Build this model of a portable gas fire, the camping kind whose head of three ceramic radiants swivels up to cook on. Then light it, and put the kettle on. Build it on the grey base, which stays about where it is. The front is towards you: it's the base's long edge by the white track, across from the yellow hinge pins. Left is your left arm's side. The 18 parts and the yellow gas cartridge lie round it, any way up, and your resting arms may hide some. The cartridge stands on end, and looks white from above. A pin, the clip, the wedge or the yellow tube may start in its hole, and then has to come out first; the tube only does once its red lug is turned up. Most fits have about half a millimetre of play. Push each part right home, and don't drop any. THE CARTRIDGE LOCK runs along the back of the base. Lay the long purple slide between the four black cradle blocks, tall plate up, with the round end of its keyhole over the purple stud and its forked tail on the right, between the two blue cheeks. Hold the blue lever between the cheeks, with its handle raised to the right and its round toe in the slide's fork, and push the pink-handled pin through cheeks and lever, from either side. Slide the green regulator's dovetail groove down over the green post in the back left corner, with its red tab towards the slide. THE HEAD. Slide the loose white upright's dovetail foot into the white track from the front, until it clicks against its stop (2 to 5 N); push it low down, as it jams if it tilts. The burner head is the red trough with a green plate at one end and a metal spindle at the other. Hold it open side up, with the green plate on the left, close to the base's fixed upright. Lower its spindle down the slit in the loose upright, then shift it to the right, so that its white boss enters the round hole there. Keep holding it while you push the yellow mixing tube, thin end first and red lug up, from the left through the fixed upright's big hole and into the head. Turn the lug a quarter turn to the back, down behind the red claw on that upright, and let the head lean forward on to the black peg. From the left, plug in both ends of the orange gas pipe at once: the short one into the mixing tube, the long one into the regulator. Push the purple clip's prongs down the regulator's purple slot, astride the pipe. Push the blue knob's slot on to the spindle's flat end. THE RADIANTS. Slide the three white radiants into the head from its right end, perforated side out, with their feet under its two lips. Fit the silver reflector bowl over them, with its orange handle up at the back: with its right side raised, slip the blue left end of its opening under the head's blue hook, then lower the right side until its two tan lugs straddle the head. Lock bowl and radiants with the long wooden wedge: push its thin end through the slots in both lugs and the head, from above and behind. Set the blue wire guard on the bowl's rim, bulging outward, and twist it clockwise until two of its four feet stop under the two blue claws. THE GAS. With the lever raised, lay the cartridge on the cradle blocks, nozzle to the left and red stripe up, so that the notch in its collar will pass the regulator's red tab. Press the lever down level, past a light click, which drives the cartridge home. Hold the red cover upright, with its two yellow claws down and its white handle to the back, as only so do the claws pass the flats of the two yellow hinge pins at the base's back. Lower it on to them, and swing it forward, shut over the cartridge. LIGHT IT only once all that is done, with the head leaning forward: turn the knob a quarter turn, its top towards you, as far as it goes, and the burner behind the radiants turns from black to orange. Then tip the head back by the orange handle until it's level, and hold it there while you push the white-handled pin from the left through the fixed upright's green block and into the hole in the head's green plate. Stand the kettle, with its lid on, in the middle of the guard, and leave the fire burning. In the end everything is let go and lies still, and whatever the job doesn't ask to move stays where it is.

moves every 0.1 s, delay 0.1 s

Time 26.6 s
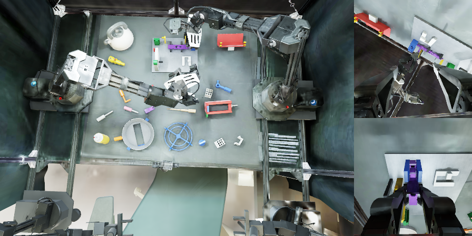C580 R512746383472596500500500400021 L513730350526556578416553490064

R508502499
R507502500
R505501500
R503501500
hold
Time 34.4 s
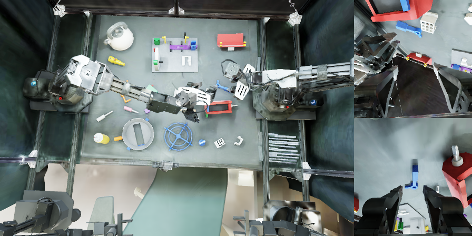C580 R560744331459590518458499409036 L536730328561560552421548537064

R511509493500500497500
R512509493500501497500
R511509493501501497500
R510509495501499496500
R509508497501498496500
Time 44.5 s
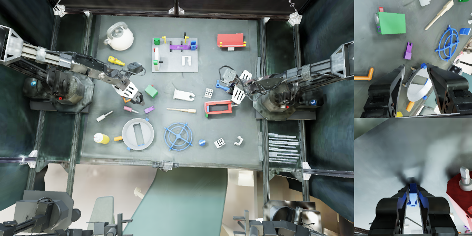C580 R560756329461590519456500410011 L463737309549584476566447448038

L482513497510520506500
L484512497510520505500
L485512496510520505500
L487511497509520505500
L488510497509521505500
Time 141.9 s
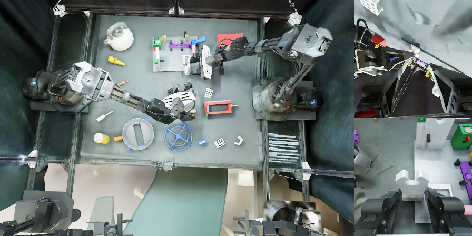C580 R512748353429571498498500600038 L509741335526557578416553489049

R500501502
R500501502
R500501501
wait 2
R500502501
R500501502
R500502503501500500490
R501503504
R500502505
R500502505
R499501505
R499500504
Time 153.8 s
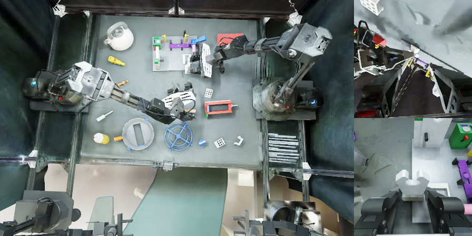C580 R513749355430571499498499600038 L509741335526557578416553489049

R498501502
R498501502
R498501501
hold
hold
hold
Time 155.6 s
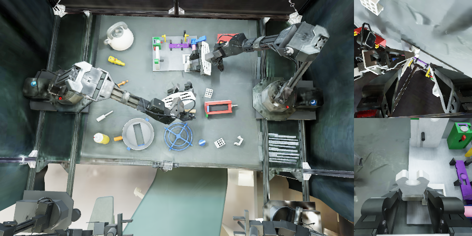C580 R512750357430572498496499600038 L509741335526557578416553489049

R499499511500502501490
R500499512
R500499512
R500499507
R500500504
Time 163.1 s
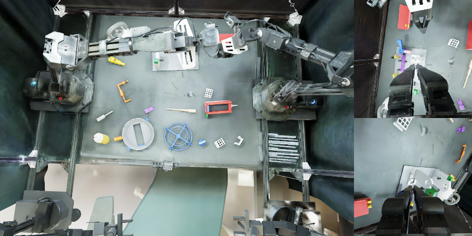C580 R540723356440580504423444468000 L516689350539584538520533408000

R501491502516483497500 L501535523484485503500
R501490503516483497500 L499535522484485503500
R500491503515483496500 L499534521483485502500
R500491503515483496500 L499532521483484502500
R500492503515482496500 L497531522483484502500
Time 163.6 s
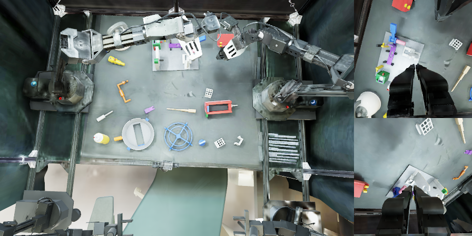C580 R543721354446584506434462435000 L516707359525594522542510410000

R499492503515482496500 L497530520484484502500
R498493503510489498500 L499518514489490501500
R497493503509490498500 L499515512491491501500
R498493503509490498500 L499514510490491500500
R497493503509490498500 L499515511490491500500
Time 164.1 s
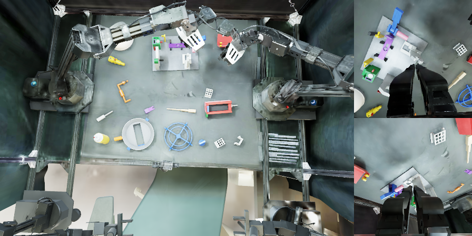C580 R545721353450586507447476418000 L514718365517598509558498418000

R496493504506494499500 L499509511493493500500
R495493504505495500500 L499506510495494500500
R496494504505495500500 L499506506495495499500
R496494504505495500500 L500506506495496499500
R495494504505495500500 L499507507495496500500
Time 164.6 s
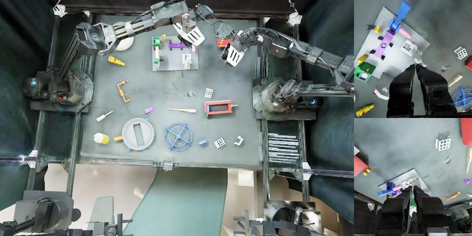C580 R546721353453588508457486411000 L513723368514599500567490426000

R495494504504496500500 L498508507495496501500
R495493504504496500500 L499505507496496500500
R495493504504496500500 L499504506496496499500
R495493505504497501500 L500502505497497499500
R494493504503498501500 L500501504498498499500
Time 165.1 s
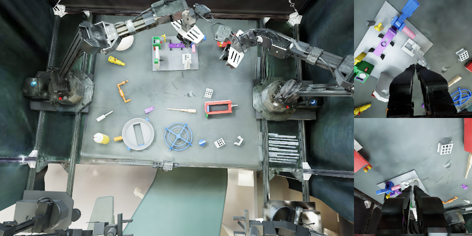C580 R546721353455589509463491407000 L512727370512599495571488430000

R494494505 L501500503
R494494504 L501498503
R494494505 L502498502
R494494505 L502498502
R495496504 L501498503
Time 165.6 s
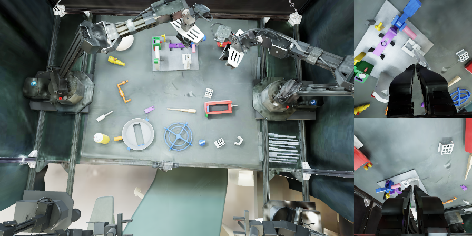C580 R546720353455589510465492407000 L512728370512599494571487431000

R497499502 L501499502
L500499502
hold
hold
hold
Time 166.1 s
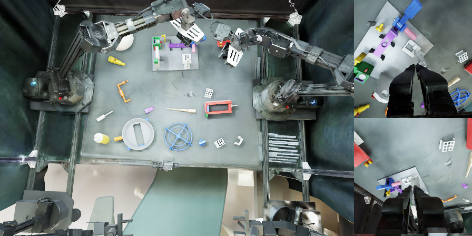C580 R545719354454588510465493407000 L512727371513599494572486432000

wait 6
R502500499504494498500 L495510504495495502500
R502499498508488496500 L490521508489490504500
R503501496510483494500 L484532513485487507500
R503500496511482493500 L480537515484487509500
R504500497511482493500 L478537511485489510500
R503500497511482493500 L478535507485490510500
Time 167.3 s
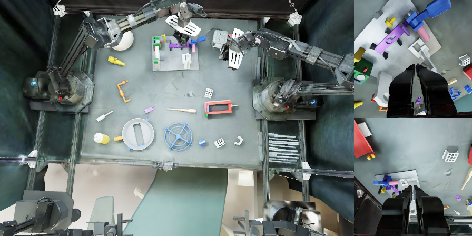C580 R545720353459590512484506401000 L507736375508598479582482446000

R503500497511482493500 L479534503486491509500
R503500497511482493500 L480534501487493509500
R503501497511481492500 L484533500491495507500
R503501497511481492500 L488532498493497505500
R503502497510481492500 L494528497496499504500
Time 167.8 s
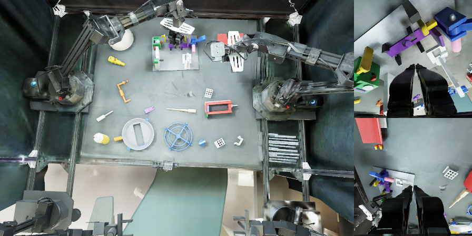C580 R547720352465592516514523404000 L500748378501594465589483458000

R503502497510482491500 L496525497498499503500
R503502498510482491500 L497521497
R502503497510481491500 L497517497
R502504497509481491500 L496515497
R502504497509481491500 L496512497
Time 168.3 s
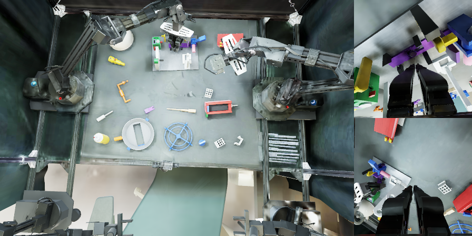C580 R547721350471593521542532415000 L500754378501593464590484460000

R502504498509482491500 L496511497
R502505498509483490500 L496511497
R502505498509482490500 L496511497
R502504498509482490500 L496511497
R502504499509482490500 L496511497
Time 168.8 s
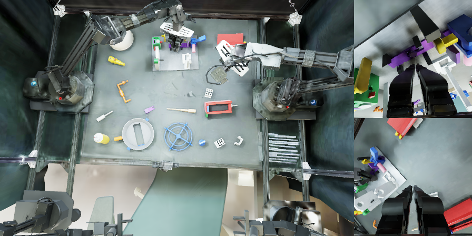C580 R547722349478594526571534438000 L500755378501593464590483460000

R501504498509483490500 L496511497
R501505498509483490500 L496511497
R501505498509482489500 L496511496498501502500
R501505499509482489500 L496511496498501502500
R502505499509482489500 L496510497
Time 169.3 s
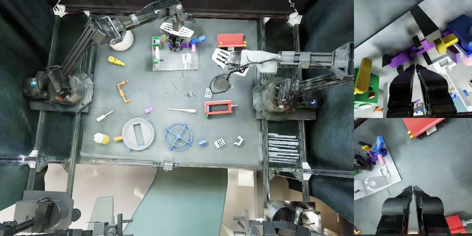C580 R547724348483593533589529465000 L500755378501593463590483460000

R502505499509482489500 L496511497
R502506499509482489500 L496511497
R501509499509483487500 L496511497
R501512498508484487500 L496511497
R496519496506487485500 L496511497
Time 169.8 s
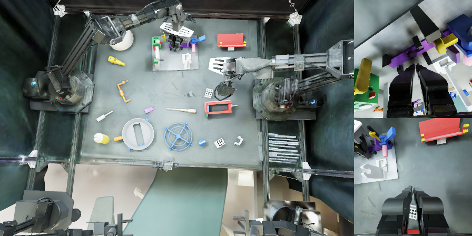C580 R546726347488591541598516494000 L500755378502593463590483460000

R490524496505489485500 L496511497
R483529497503493486500 L496511497
R478530498502496488500 L496511497
R481525500501498491500 L496511497
R479523502500499493500 L496511497
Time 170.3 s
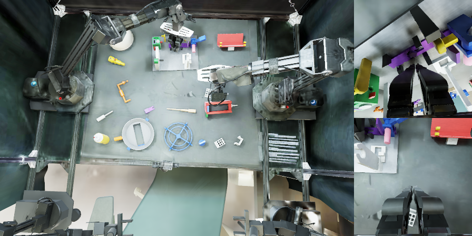C580 R538737346500590543600497506000 L500755378502593463590483460000

R475523504500500494500 L496511497
R477520505501500495500 L496511497
R476519508501502496500 L496511497
R476517510501502497500 L496511497
R477515511501503498500 L496511497
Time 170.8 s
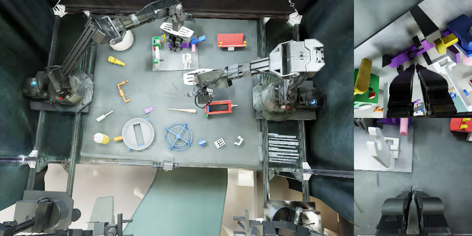C580 R526747346506590543599490507000 L500755378502593463590483460000

R487508510 L496511497
R490505510 L496511497
R490504510 L496511497
R490504510500502500500 L496511497
R493503510 L496511497
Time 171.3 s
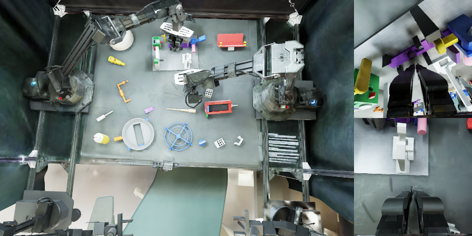C580 R518752348507590543599489506000 L500755378502593463590483460000

R495501509 L496511497
R495501508501502500500 L496511497
R498499507 L496511497
R498498507 L496511497
R498499508 L496511497
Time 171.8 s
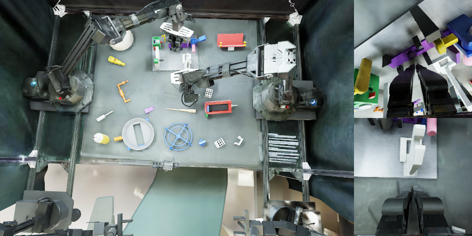C580 R515754350508590543599489505000 L500755378502593463590483460000

R497499508 L496511497
R500498508 L496511497
R502496507 L496511497
R503496507 L496511497
R504496506 L496511497
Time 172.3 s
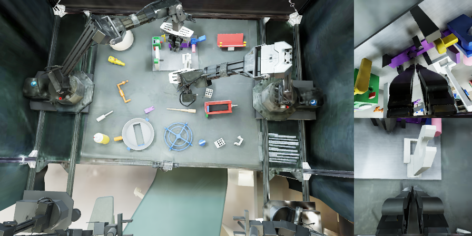C580 R513755350508590543599490504000 L500755378502593463590483460000

R503496506 L496511497
R503496505 L496511497
R502497503 L496511497
R501497501 L496511497
R500497500 L496511497
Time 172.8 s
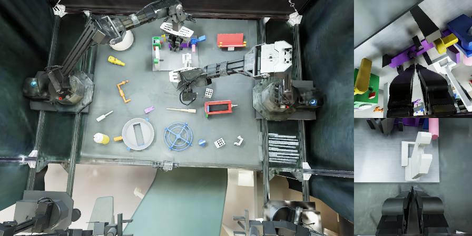C580 R514755352509590543599489503000 L500755378502593463590483460000

R500497500 L496511497
R500498500 L496511497
L496511497
L496511497
L496511497
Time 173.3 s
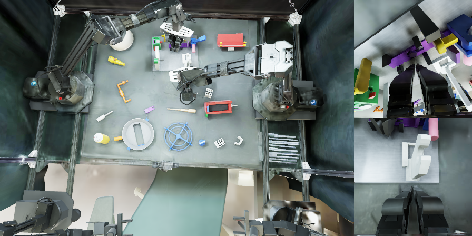C580 R514754352508590543599489503000 L500755378502593463590483460000

L496511497
R501500501500501500500 L496511497
R501500502 L496511497
R501500504 L496511497
R501500506499501501500 L496511497
R501499508 L496511497
R500499509 L496511497
R500501506 L496511497
R499501505 L496511497
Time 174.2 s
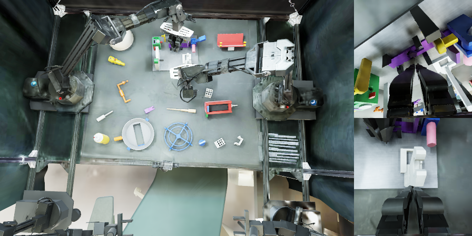C580 R514753355508590543599490503000 L500755378502593463590483460000

R499501506 L496511497
R499501508 L496511497
R498500509 L496511497
R498500509 L496511497
R497500510 L496511497
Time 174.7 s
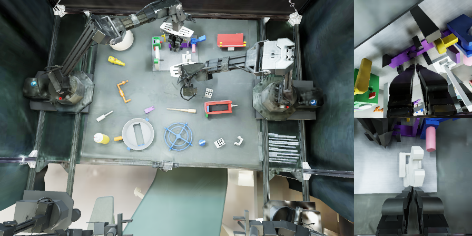C580 R515753357508590542599490503000 L500755378502593463590483460000

R497500512 L496511497
R497500514 L496511497
R497500515 L496511497
R498501516 L496511497
R498502515 L496511497
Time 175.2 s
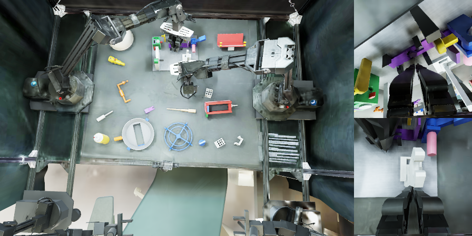C580 R514753359508590542599490504000 L500755378502593463590482460000

R498503513 L496511497
R497503508 L496511497
R497504508 L496511496499501503500
R498503508 L496511496499501503500
R498503508 L496511497
